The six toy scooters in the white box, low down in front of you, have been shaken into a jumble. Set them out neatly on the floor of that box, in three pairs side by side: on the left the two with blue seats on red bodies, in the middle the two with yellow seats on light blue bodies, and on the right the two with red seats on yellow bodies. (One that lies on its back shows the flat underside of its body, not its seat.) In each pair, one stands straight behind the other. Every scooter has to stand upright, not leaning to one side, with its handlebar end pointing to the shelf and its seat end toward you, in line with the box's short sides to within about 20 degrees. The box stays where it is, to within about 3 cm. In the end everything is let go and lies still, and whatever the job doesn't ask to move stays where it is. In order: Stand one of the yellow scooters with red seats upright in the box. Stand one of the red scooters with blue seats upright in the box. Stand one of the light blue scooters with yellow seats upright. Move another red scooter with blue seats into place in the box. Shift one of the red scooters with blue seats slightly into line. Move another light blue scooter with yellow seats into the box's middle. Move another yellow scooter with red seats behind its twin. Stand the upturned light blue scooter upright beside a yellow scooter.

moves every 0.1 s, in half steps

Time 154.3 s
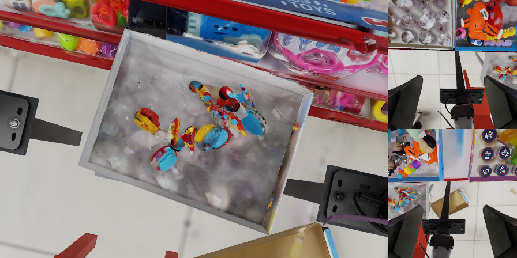C586 R603607297511588546597501475087 L428608339509590543598500481087

R478510514498494502500
R457522530497486505500
R416542550496474509500
R387558563492468514500
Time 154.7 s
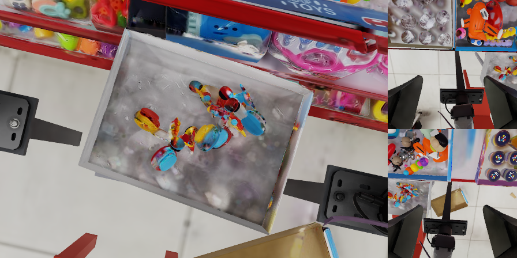C586 R594611301504590544599503486087 L428608339509590543598500481087

R365568561490464514500
R353570555493466516500
R346568538493466516500
R344566526493468516500
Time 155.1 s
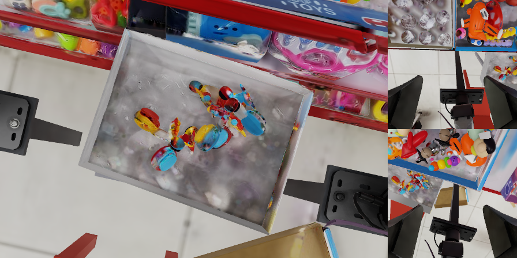C586 R570622307489593536599508509087 L428608339509590543598500481087

R343566508490468514500
R340568494488468514500
R343570474488468512500
R345570461486470513500
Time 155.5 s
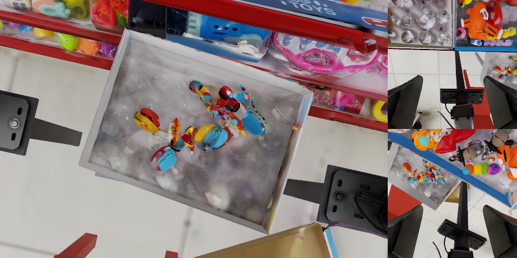C586 R545634304479594526595512530087 L428608339509590543598500481087

R351572442486470511474
R358572432483472509474
R367576416483472507484
R374578409483472505500
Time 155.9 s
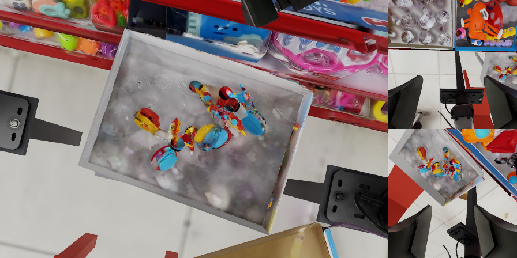C586 R524646292475596514587516547061 L428608339509590543598500481087

R386582397483474505500
R394584389482474503500
R408590383482478501500
R417594381482480501500
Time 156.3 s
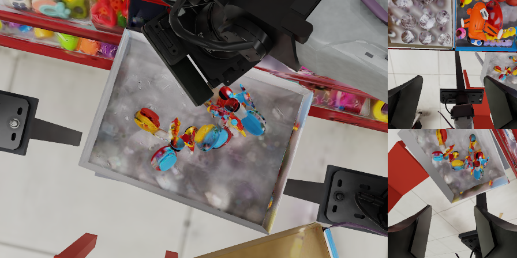C586 R508660273475597501577519561061 L428608339509590543598500481087

R432608384482486501500
R444618392482492501500
R460628426484506503500
R468630459487518504500
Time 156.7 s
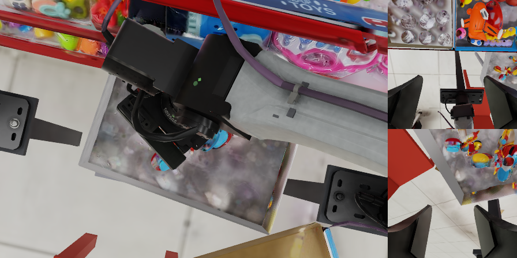C586 R503680257479598492573521565061 L428608339509590543598500481087

R476606482489522508500
R478582492492520510500
R477542496494514511500
R479518498496508509500
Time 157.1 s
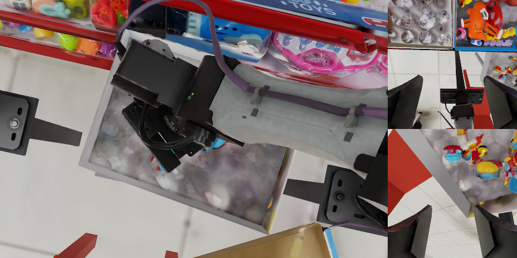C586 R501692256477597492578524558061 L428608339509590543598500481087

R487504494495504505500
R496504491494502501500
R502504489494502499500
R502504489494502499500
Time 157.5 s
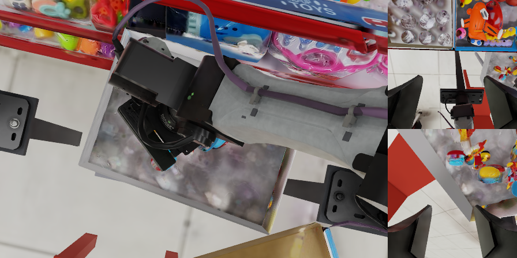C586 R500692256474596493578525557061 L428608339509590543598500481087

R504504491494502499500
R504506491
R505504493
R506504497
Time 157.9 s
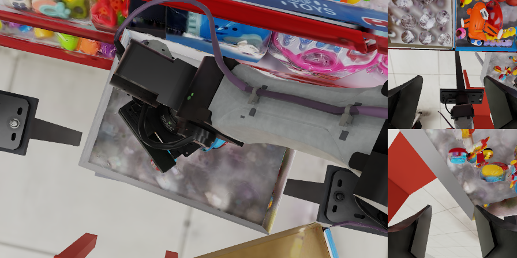C586 R500693255474596490578526556061 L428608339509590543598500481087

R502502500
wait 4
R494516511500502502500
R486532523501504506500
R474566547502508512500
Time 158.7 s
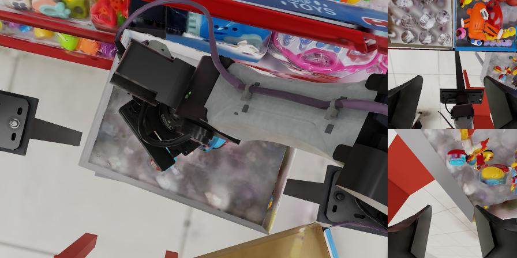C586 R499697256474596490579527555061 L428608339509590543598500481087

R462590570504510520500
R446596583507508527500
R431588588510506535500
R430558574512502532500
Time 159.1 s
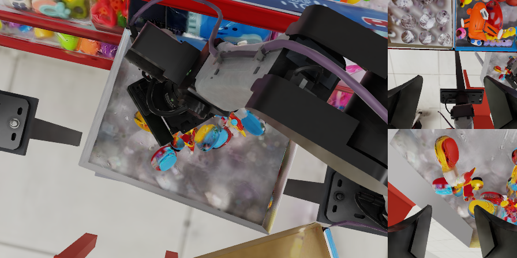C586 R498715264470595490582531548061 L428608339509590543598500481087

R435534565513500528500
R447506546512498522500
R461496533509496517500
R470490524508496511500
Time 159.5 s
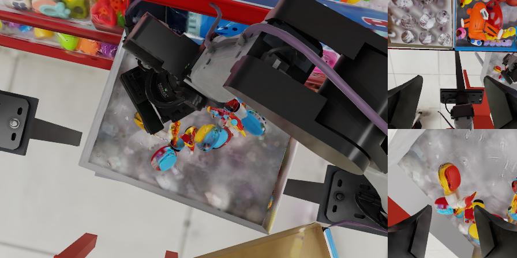C586 R493719268463593493580536548061 L428608339509590543598500481087

R475490521508496509500
R479492520505496507500
R481492520505496507500
R483494517505498505500
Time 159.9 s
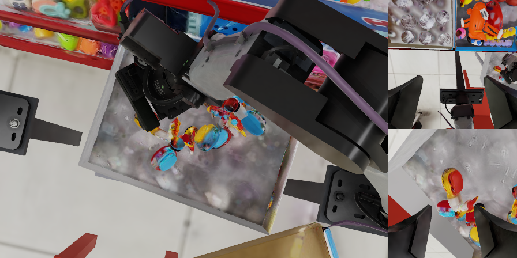C586 R491718270461592494579537549061 L428608339509590543598500481087

R492496510
R496500503
hold
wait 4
R491512504502500502505
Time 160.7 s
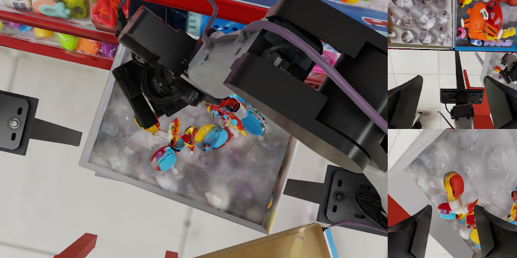C586 R490718271460591495578537550061 L428608339509590543598500481087

R483526507504498501505
R478544502
R477554494
R480550489
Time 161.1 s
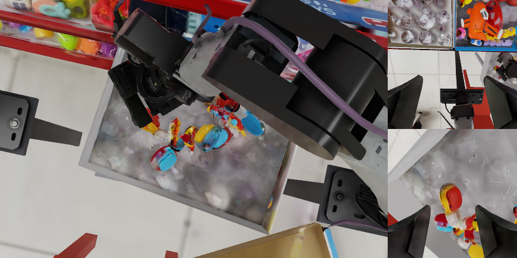C586 R488725272460591495578537550065 L428608339509590543598500481087

R479544486
R483530487502500500500
R488522492502500498500
R495512495
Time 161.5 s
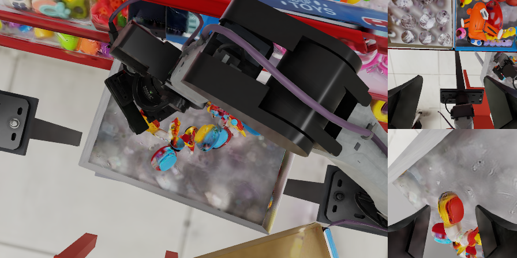C586 R487730270460591494577537552065 L428608339509590543598500481087

R497506494
R499504494
R499504494
R499504494
R501504494
R501502496
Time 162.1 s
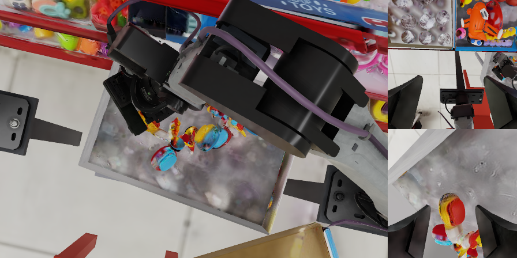C586 R486731269460592494577537552065 L428608339509590543598500481087

hold
hold
hold
hold
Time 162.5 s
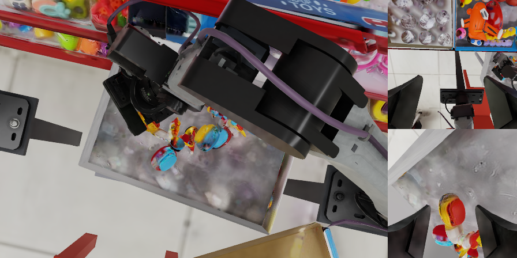C586 R486731270461592495578536552065 L428608339509590543598500481087

hold
R502500498500500500460
R502500498500500500460
R502500498500500500460
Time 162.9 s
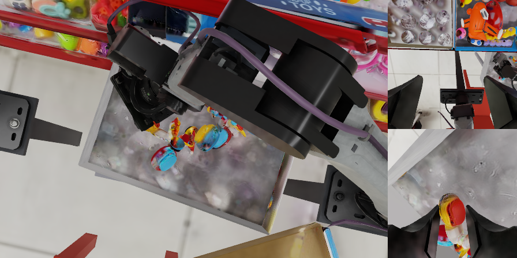C586 R486731270461592495578536551036 L428608339509590543598500481087

R502502498500500500465
R502500498500500500465
R502500498500500500465
R491484504503498506490
R480466512506498509490
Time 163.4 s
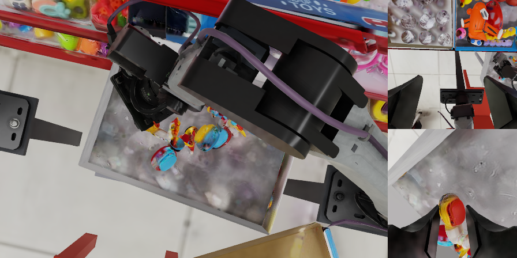C586 R486731270461592495578536552036 L428608339509590543598500481087

R476442514508494513490
R473418519511492514490
R462412525529466523490
R455418531544442531490
